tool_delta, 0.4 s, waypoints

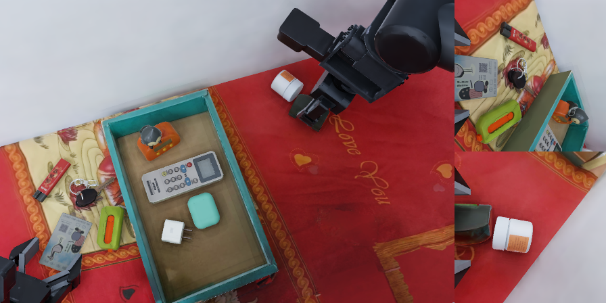R 154 799 394, -22 96 15, 54 -1 84, 71. L -273 821 134, 27 57 77, 94 0 -33, 70. Camera 840, 0 94 35, 100 0 0

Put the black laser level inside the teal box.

R493498525501499500501 L520500472500500500501
